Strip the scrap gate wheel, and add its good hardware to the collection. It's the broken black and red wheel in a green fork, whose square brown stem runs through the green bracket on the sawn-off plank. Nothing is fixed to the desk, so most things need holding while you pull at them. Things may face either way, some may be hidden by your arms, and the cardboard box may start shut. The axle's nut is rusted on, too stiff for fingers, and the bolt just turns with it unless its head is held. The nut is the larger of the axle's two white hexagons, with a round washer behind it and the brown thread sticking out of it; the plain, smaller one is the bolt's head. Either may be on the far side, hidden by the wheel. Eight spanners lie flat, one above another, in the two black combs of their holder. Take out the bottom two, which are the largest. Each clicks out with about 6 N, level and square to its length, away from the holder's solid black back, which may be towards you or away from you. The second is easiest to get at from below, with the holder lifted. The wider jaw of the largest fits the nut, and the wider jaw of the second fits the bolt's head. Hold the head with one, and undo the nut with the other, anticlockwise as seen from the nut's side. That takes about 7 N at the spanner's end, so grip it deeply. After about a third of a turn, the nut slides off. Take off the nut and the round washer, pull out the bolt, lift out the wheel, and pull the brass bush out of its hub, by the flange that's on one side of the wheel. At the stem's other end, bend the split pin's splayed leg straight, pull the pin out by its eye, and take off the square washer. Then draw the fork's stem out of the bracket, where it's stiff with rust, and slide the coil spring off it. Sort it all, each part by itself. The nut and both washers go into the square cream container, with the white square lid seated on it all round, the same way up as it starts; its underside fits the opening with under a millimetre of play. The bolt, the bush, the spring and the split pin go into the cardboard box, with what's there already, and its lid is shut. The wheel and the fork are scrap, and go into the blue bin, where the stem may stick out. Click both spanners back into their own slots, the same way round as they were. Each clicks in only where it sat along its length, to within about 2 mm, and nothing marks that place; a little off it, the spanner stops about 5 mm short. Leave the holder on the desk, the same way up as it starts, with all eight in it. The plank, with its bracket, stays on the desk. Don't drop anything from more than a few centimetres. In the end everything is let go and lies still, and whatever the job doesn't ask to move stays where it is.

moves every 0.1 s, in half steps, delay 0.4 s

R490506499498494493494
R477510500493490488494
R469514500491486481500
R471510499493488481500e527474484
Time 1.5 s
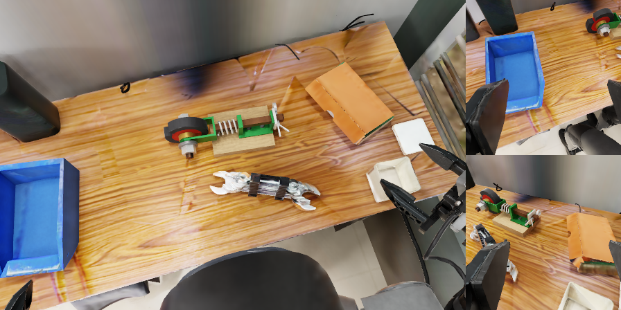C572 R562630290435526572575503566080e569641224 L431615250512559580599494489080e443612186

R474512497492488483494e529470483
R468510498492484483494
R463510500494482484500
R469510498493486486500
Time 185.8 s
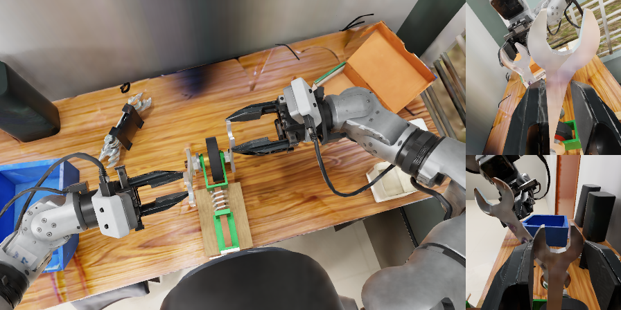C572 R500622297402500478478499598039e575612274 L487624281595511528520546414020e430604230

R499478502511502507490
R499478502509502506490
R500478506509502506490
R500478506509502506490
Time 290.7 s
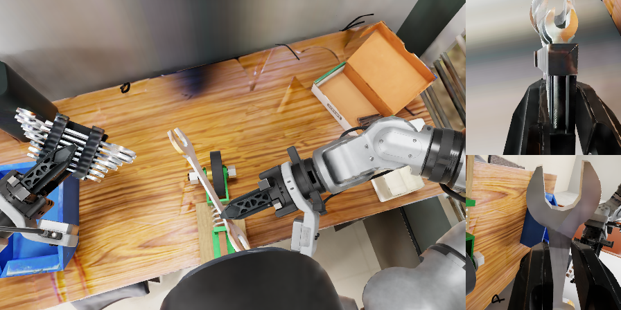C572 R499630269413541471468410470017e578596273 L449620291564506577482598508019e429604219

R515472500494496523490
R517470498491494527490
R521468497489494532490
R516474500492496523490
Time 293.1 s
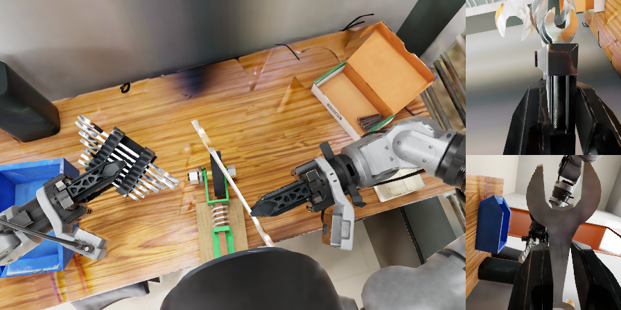C572 R507621268408506462502402480017e581596269 L466624286581505558485598512019e429608221

R499496502 L539512486500518500490
R498496499 L541512486500518500490
R498496499 L541512486498518499490
R499496502 L539514486498516499490
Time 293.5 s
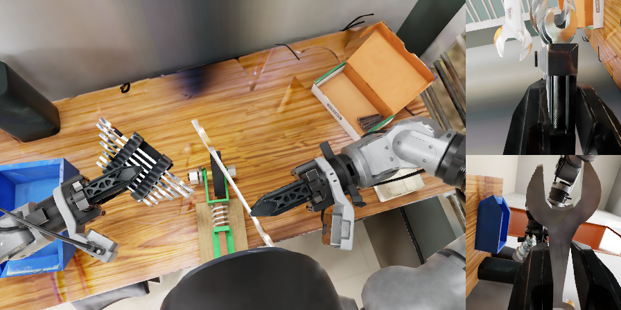C572 R507621268408505462502402480017e581596269 L471625285586505551486598513019e430610223

R499496502 L539512486498516499490
R499496502 L539512486498518499490
R498496499 L539512486498518499490
R498496499 L539512486498518499490
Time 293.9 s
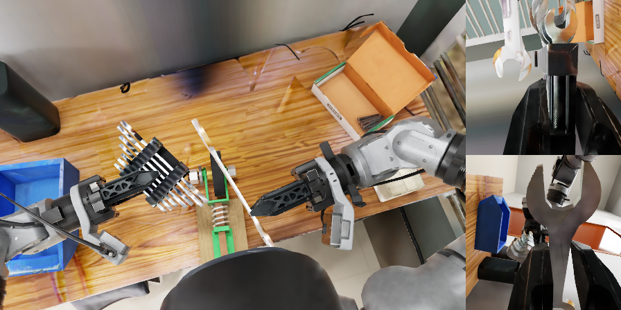C572 R507621268408505462503402480017e581596269 L477627283590505544487598515019e430612225

R500496500 L537514485498516499490
R499496502 L535510485498516499490
R499496502 L531510485498514499490
R499496502 L528508487498512499490
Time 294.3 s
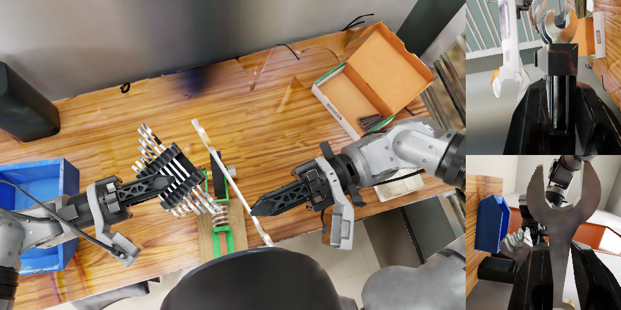C572 R507621268408505462503402480017e581596269 L482628282593505536488598516019e430614227

R499496502 L528508489498512499490
R500496500 L526508488500512500490
R500496500 L526506488501512498490
R498496499 L524508488498510499490
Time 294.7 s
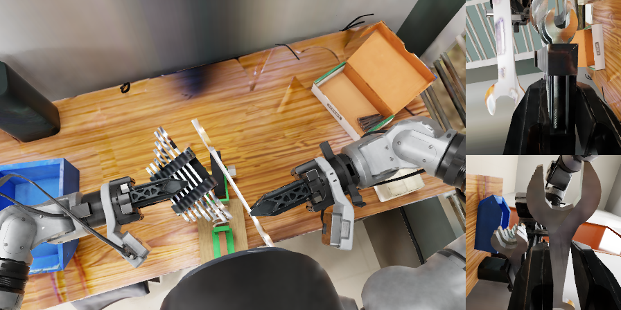C572 R507621268408505462503402480017e581596269 L486629280595506531489598516019e431616229

R499496502 L524504488499510498490
L522504489499510498490
L522502489499510498490
L520504489501510498490
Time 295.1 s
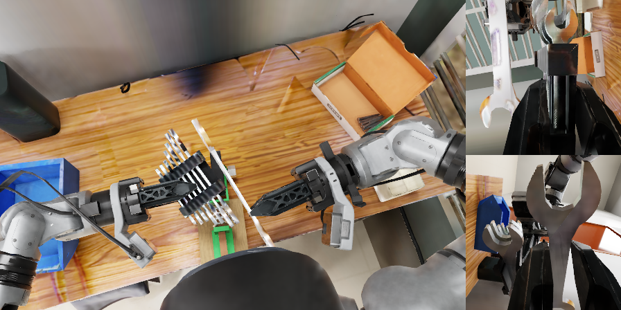C572 R507621268408505462503402480017e581596269 L489630279596506527489598517019e432617231

L519504491500510500490
L521504491498510499490
L519504491499510498490
L519506491499508498490
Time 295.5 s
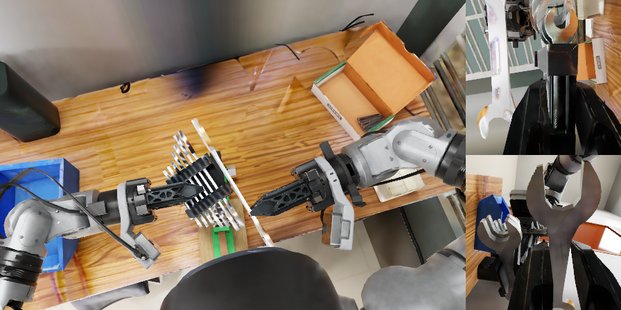C572 R507621268408505462503402480017e581596269 L491631279597506523490598517019e432618232

L519504491499508498490
L519502491499508498490
L519502491499508498490
L515502492499506498490
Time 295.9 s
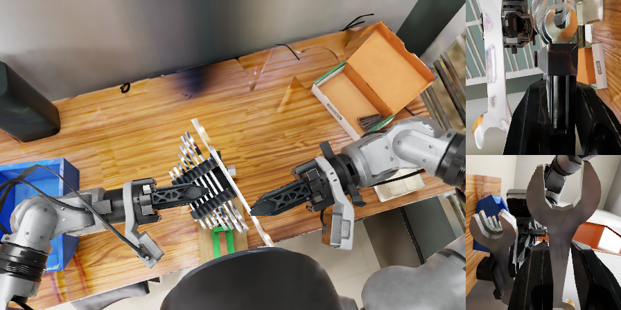C572 R507621268408504462503402481017e581596269 L493631278598506520490598517019e433619233

L513502491501506498490
L510500492
L510500492
L510498492
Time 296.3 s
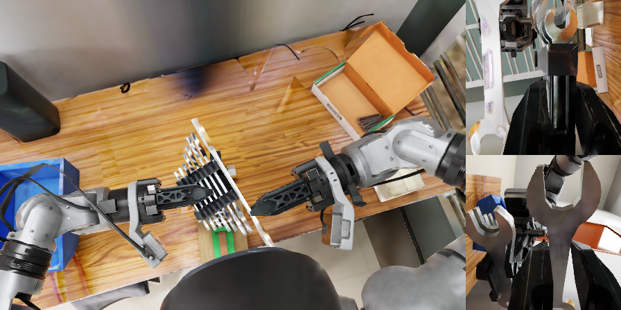C572 R507620268408504462503402481017e581596269 L494632278598506518491598517019e433619234

L510498492
L510498492
L508498494
L508498494
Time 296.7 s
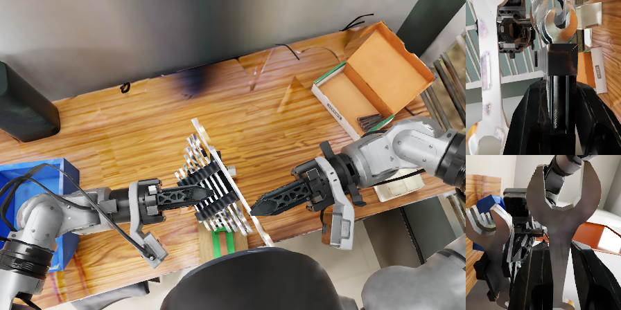C572 R507620268408504462503402481017e581596269 L495632278598506518490598517019e433619234

L508498494
L508498494
L508498494
L508498494
L505500495
L505500497
L505500497
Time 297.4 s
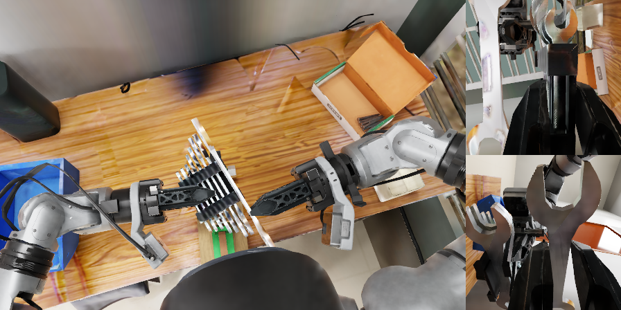C572 R507620268408504462503402481017e581596269 L495632277598506517491598518019e433620234

L503500497
L503500497
L503500497
L505500497
L505500497
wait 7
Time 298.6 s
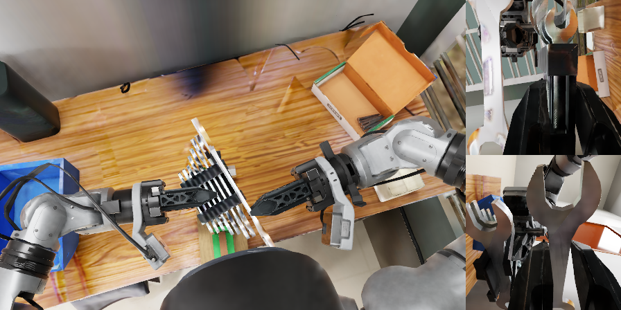C572 R507620268408504462503402481017e581597269 L496632277599505516492598518019e433620235

R500506500
R499510502
R499514502501502498490
R499516504
R501516502
R501518502
R501518502502502499490
R499516502
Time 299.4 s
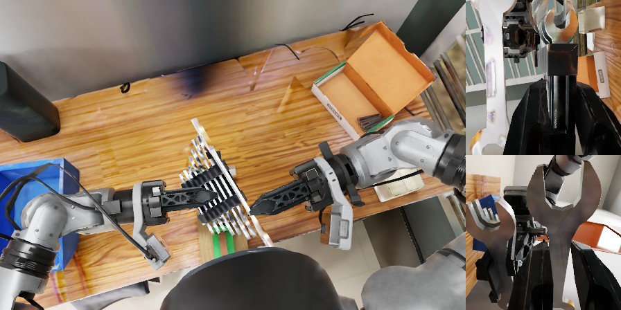C572 R507621268407504462504402482017e581597269 L496632277599505516492598518019e433620235

R499514502
R499514502502502499490
R501516502
R501516502
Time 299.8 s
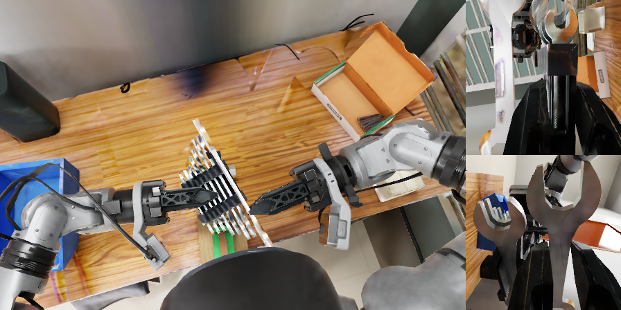C572 R507623269407504463503402481017e581598269 L496632277599505516492598518019e433620235

R502516501501502496490
R502514501
R502510501
R501508498
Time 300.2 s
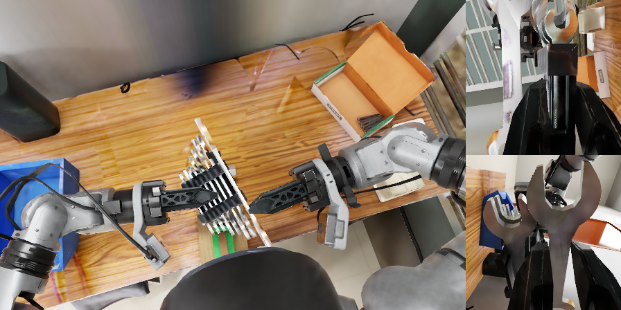C572 R507625269407505465503402480017e581599269 L496632277599505516492598518019e433620235

R501506498
R501506498
R501506498
R501504498
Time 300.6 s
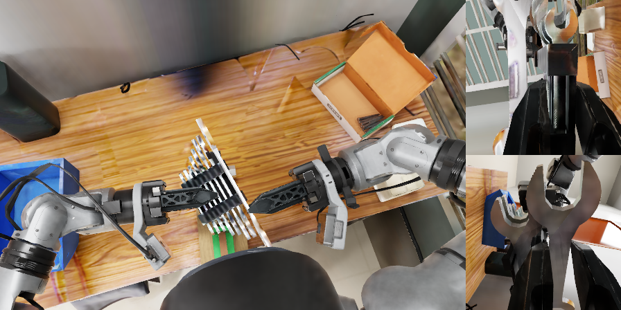C572 R507626269406505466502402481017e581599269 L496632277599505516492598518019e434620235

R501504498
R501506498
R501504498
R501504498
R501504498
R501504498
R501504498
R501504498
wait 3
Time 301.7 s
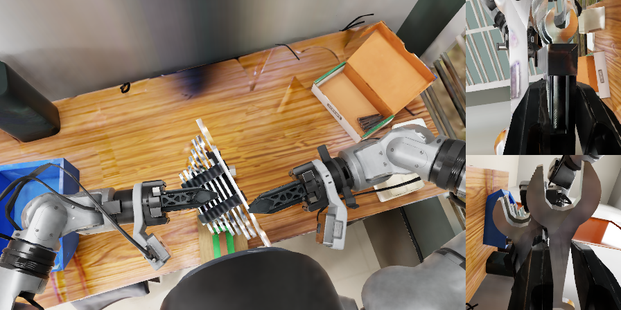C572 R507627269406506466501402481017e581599269 L496632277599505516492598518019e434620235

hold
R501502498 L499498502
R501504496 L499496502
R501506498 L499494502
R499506498 L499492502
R500508500 L500490500
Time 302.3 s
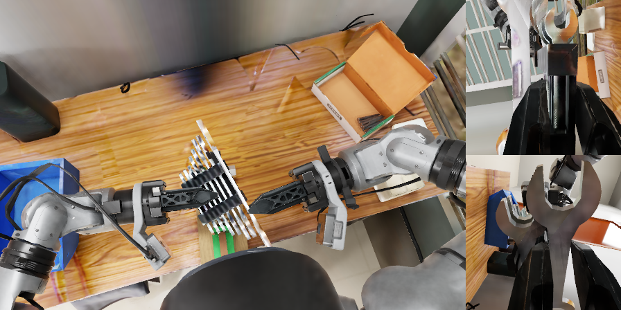C572 R507627269406506466501402480017e581599269 L496632277599505516492598518019e434620235

R499508502 L498490499
R501508502 L498490499
R501510504 L498488499
R501510502 L500490500
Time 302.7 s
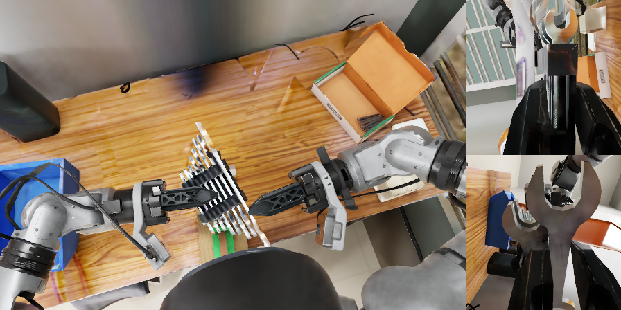C572 R507628269406507465501402479017e581600270 L496631277599505516493598517019e433620235

R501510502 L500490500
R501508502 L500490500
R501508502 L500488500
R501508502 L500488500
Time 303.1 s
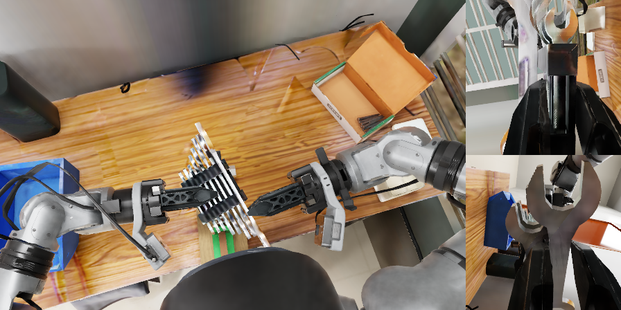C572 R506628269406505465502402480017e580600270 L496631277598506516491598517019e433619235

R501506502 L500488500
R501508502 L500488500
R501508502 L500488500
R501508502 L500490500
R503508503 L500492500
R503510503 L500492500
R503510503 L500492500
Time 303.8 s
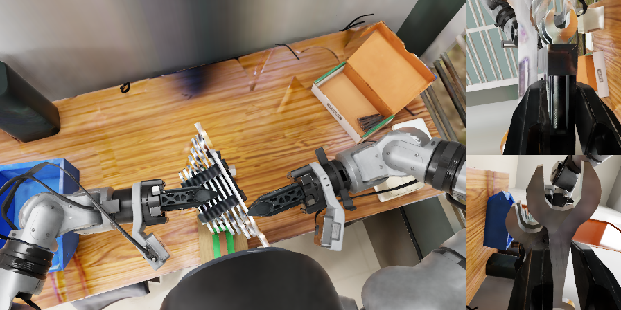C572 R506628269406505465503402480017e580601270 L496631277598507516491598517019e433619235

R503510503 L500494500
R501510502 L500494500
R501510502 L500494500
R501510502 L500494500
R501510502 L500494500
R501510502 L500494500
R501510502 L500494500
R501510502 L500494500
R502508501 L500494500
R502508501 L500496500
R502508501 L502496501
R502508501
R502508501
R502506501 L500500500
R502504501 L502502501
R502500501 L501506502
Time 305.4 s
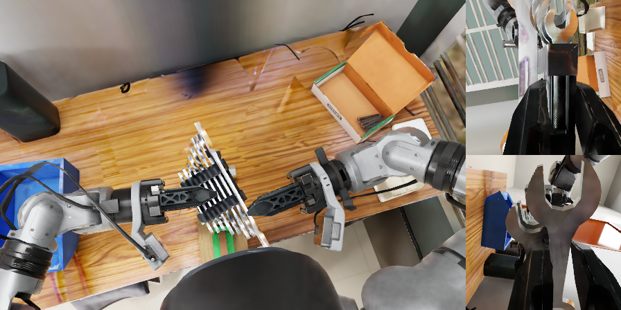C572 R506628269406503465504402480017e580601270 L496630277599506516491598517019e433619235

R504498501 L501508502
R502498501 L501510502
R502498499 L499512502
R500502500 L499510502
L499508502
R502506501 L498508501
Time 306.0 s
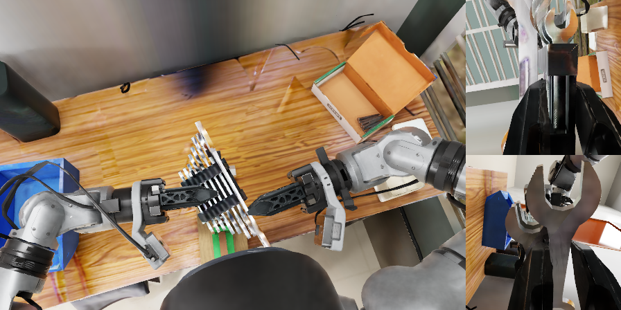C572 R506628269406504465503402480017e581600270 L496630277599505516493598518019e433619235

R503506503 L496506499
R502506501 L498506499
R501508498 L499504502
L499514504498498508490
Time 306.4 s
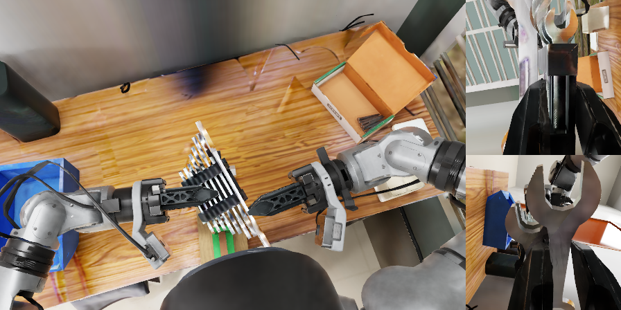C572 R507627269406505466502402480017e581600270 L496630277599504515493598518019e433619235

R496498499 L499516504497498510490
R498502499 L498514501495498509490
R500504500 L498512499495498509490
L498512499496498507490
L500512500498498506490
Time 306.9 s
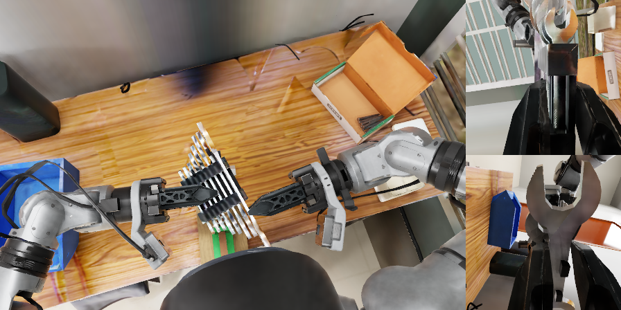C572 R507629269406507466500402480017e581600270 L496628277599501515496598519019e433619235

L499512502
L499512502
L500514500497498505490
L500512500
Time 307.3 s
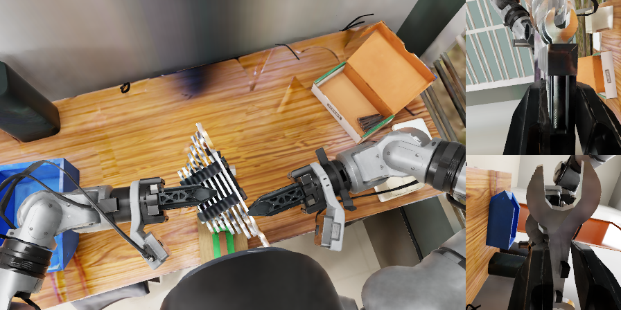C572 R507629269406506466501402480017e580601270 L496628277599503515494598518019e433618235

L500512500
L498512499
L498512501
R499506502 L500506500
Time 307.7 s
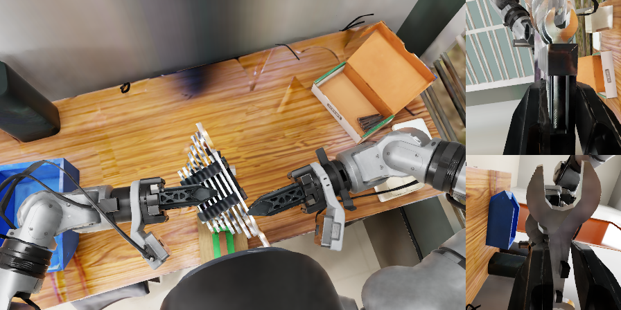C572 R507629269406506466501402480017e580601270 L496628277599503516494598518019e433618235

R499510504 L501502498
R499510504
R499512502 L503496497
R501514502499500496490 L503492497
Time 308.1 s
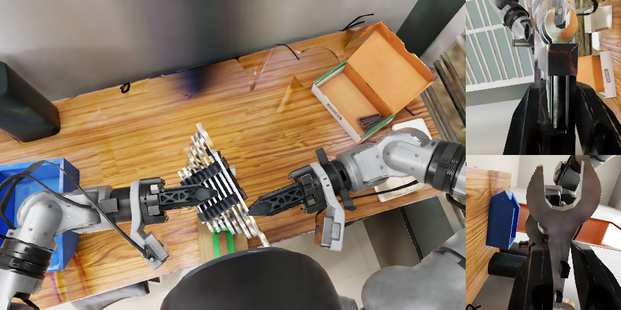C572 R507629269406506465502402480017e580601270 L496628277599504516493598518019e433618235

R501516504 L503490497
R501516504 L502490499
R501518504502502494490 L502486499
R501520502502502494490 L504482499
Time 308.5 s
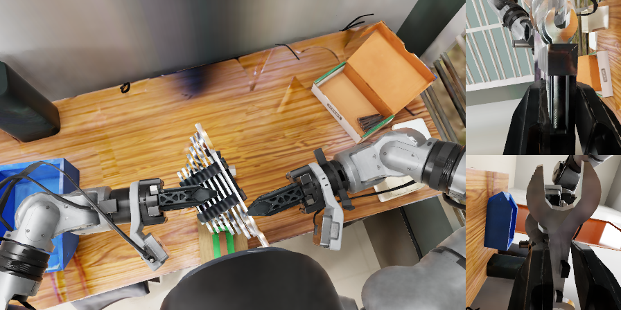C572 R506630269407503465504402481017e580602271 L496628276598506517491598517019e433618234

R502514501 L501486502
R502514501500500494490 L503488503
R502510501502500492490 L503490503
R502506501502502492490 L503494505
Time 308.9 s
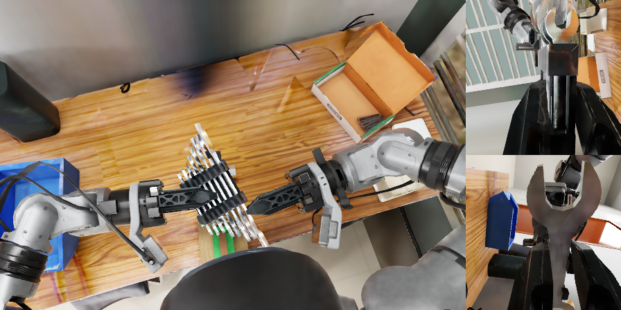C572 R506631270406503465504402482017e580603271 L496628276598508516490598516019e432617234

R502502501503502495490 L503498505
R502502501503502495490 L503502505
R502500501 L501504504
R502496501 L501508504
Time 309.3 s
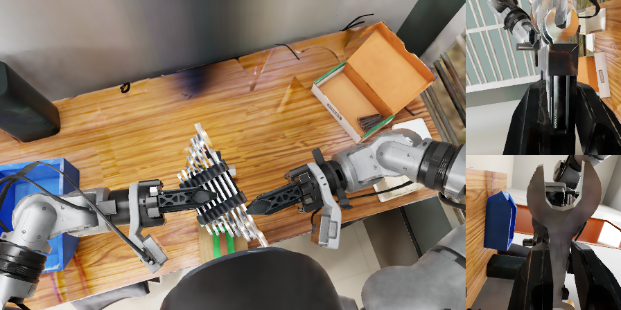C572 R506631270406502465505402482017e579603271 L496628276598508516489598516019e432617234

R500496500 L499506504
L499506504
L499506504
L499506504
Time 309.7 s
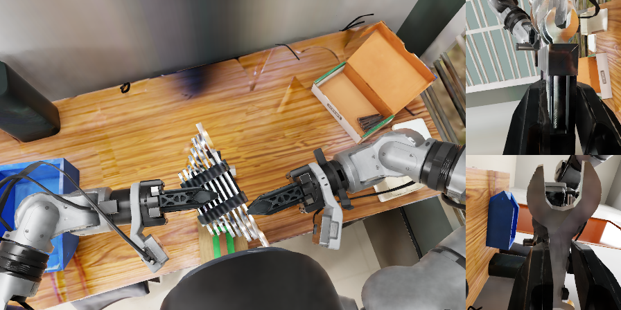C572 R506631270406504465503402481017e580602271 L496628276599507515491598516019e432617234

L498506506
L498506506
L499506504
L499504504
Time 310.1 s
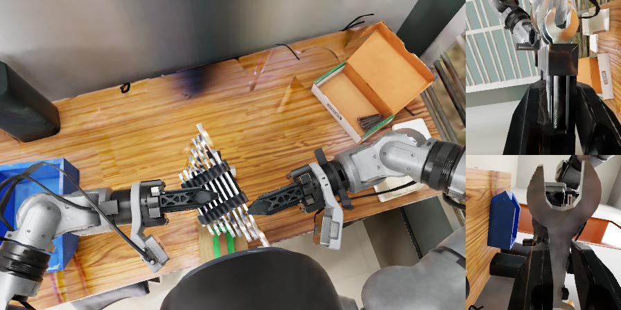C572 R507631270406505465502402481017e580602271 L496628276599506515492598517019e433618234

L499506504
L499506504
R500498500502500501540 L499504504
R500498500502500501540 L499506504
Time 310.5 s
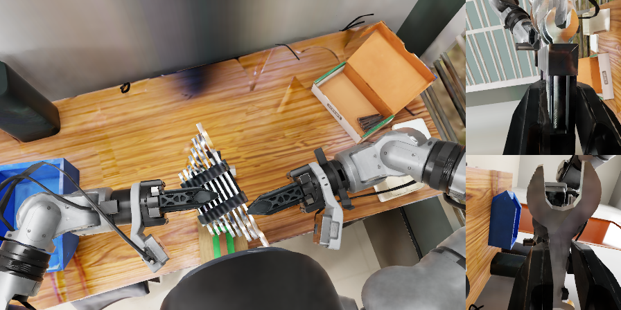C572 R506631270406506466501402481017e580602270 L496628276599505515492598517019e433618234

R500498500501500502532 L499508504
R500496500499500502512 L499514504
L499514504
L499514504
R501496498 L499514504
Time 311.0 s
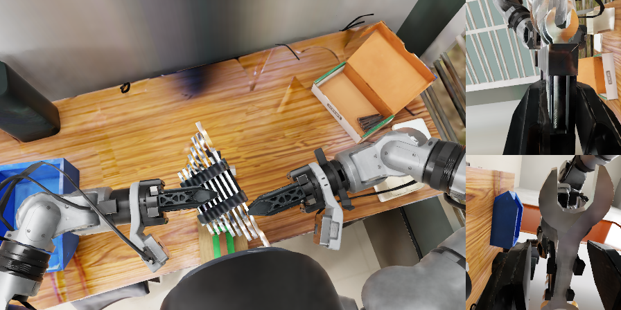C572 R506631270406507466500402480049e580602270 L496627276599503515494598517019e433618234

R500496500 L499514504500498506490
R500496500 L499514504500498506490
R500496500 L497512503
R500496500 L498510501
R500496500 L498510501
R500496500 L498510501
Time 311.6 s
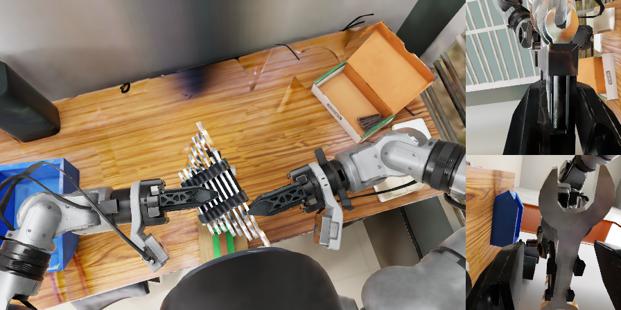C572 R506631270406507466500402480056e580601270 L496627276599503515494598518019e433618234

R500496500 L498510501
R500496500 L498510501
L498510501
L499508502
L499504502
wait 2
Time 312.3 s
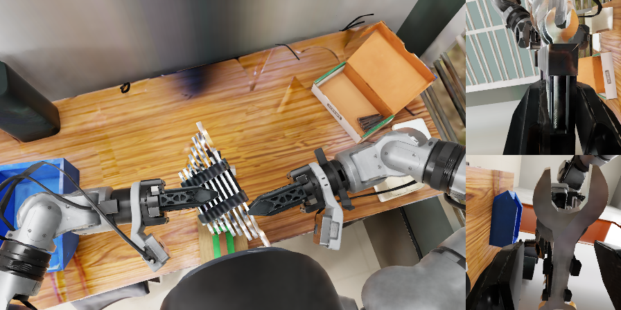C572 R506631270406507466500402480056e580601270 L496628276599504515493598518019e433618234

hold
R511500505
R523498508
R532500513
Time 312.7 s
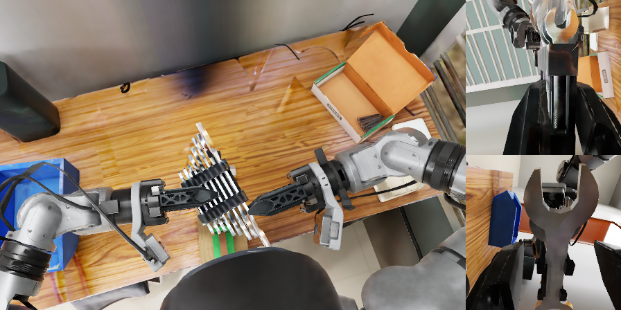C572 R506631270406506466501402480056e580601270 L496629276599506516492598518019e433618234

R534504513
R534504513
R532504511
R532506511
R521506506 L492504508488492497490
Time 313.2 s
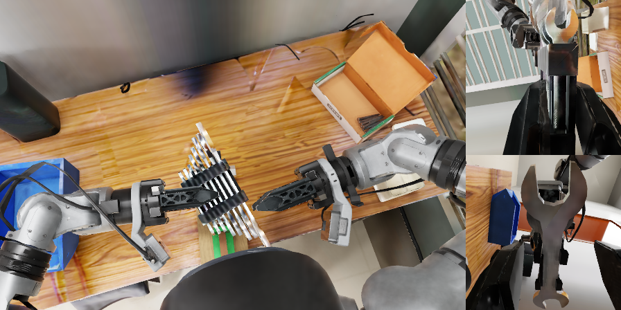C572 R510629271406505466502402480056e581600269 L496629276599506516492598518019e433618234

R512508503 L483510516478482496490
R506508502 L481510518476480496490
R504508501 L480512520474478497490
R504508501 L480510520472478495490
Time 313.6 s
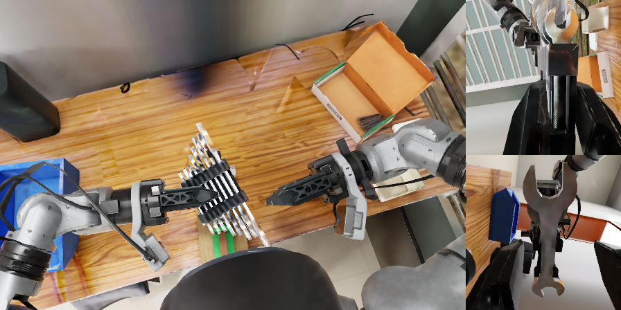C572 R515629273406505465502402480056e582599268 L496629276599506516492598517019e433618234

R504508499 L481510518476480496490
R499512498501500488500 L481512516474480495490
R493518494500502477500 L481512518472478495490
R493516496500502477500 L482512514476480496490
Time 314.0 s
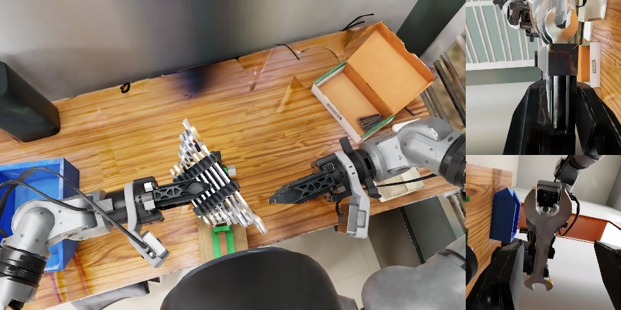C572 R515629273406505465502402480056e582598268 L493630280596507527492600503019e432617232

R490514491498502475500 L484508512476482496490
R488518491500502471500 L484510512474482495490
R490514491498504475500 L487510511474482495490
R490516491497504472495 L487510511475482493490
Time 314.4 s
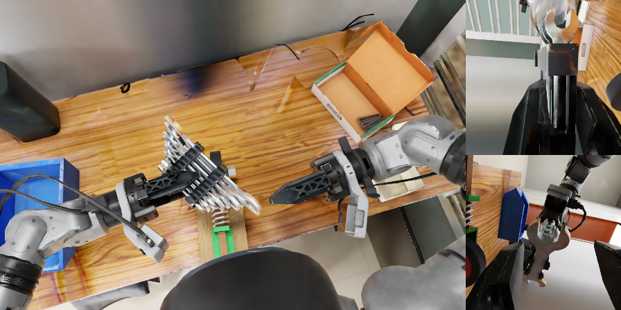C572 R515631273407512466495402479056e582598268 L489632285591510541495599487019e431616229

R490518491498504470495 L485510510472482495490
R490514491497502474500 L487508509476484496490
R490516489497502472500 L485510510476482496490
R490518489498504468500 L487510509474482495490
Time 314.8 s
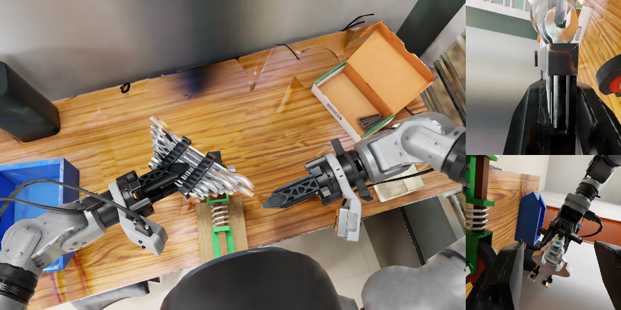C572 R513633272409527468480405478055e581596268 L485634288585515551499596473019e430614227

R490516489497502472500 L490510508476484496490
R489516489497504474495 L487510509476484496490
R488518493498504470495 L487510509474482495490
R488514491497504474500 L490508508478486496490
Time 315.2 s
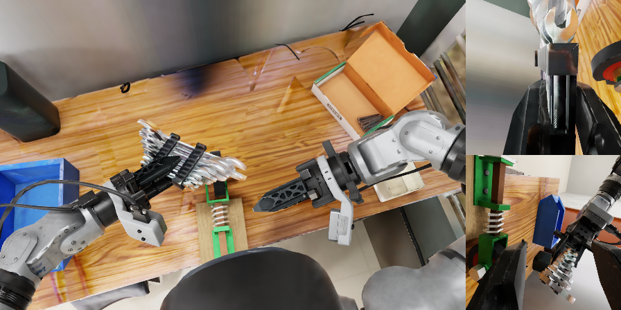C572 R511635271414542469464409478051e581594269 L482636292578521559506591460019e430613226

R488516491497504474500 L489508511478484496490
R488518491498504470500 L491506512478484496490
R488516491497502474500 L491504510480486497490
R490516491497504472500 L487506509478486498490
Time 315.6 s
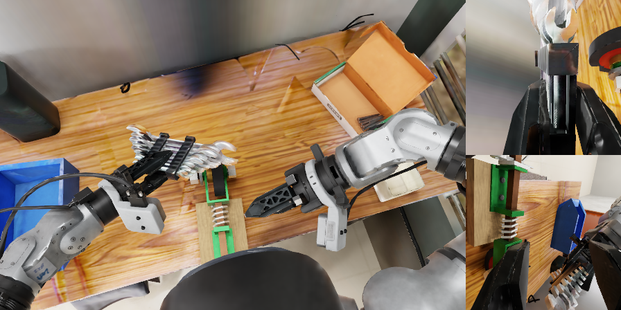C572 R509637270422556471449417478047e579593270 L478639295570529566516583447019e430611224

R490518491498504470500 L489506511478484498490
R489514493499504473500 L491502510482486499490
R492518492497504472494 L489504511480486499490
R491518494498504470494 L488504513478484498490
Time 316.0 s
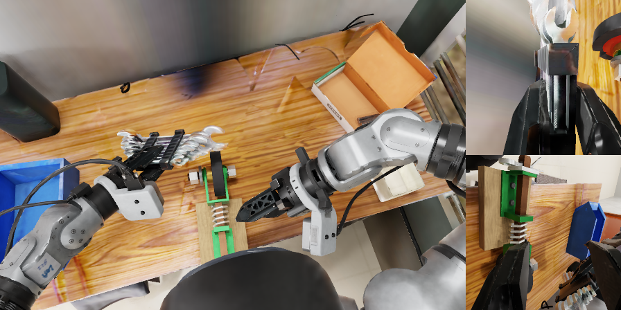C572 R507639269431567472436426479047e577593273 L474641298561537570526574438019e430610224

R492516492499502473500 L488502513482486497490
R491516494499504473500 L490502514482486497490
R491518494500506469500 L490500516480486499490
R491516494499504473500 L491496516484488500490
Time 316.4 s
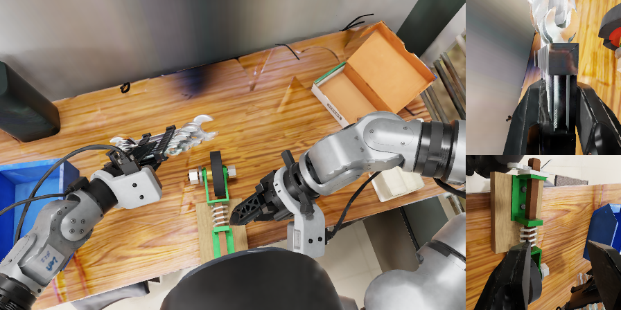C572 R505641268443577473425437480043e574593276 L471644301553546571536564432019e430609225

R493516496499504473500 L489498518482486499490
R493518496500504471500 L487498519482484499490
R492516498501504473500 L488494522486486498490
R494516500501506471500 L479494523484484500490
